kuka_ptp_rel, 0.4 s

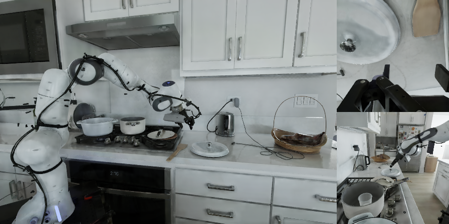R joints -19 14 19 -111 18 155 -41, 730 1 142, 52 21 -83, -38 92 -1, 66. Camera 79 -820 398, 52 84 -14, 85 -53 -1

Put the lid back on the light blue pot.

PTP_REL {A1 -0.26, A2 7.14, A3 -4.33, A4 7.35, A5 -1.81, A6 1.60, A7 4.12}
GRIP(63.2)
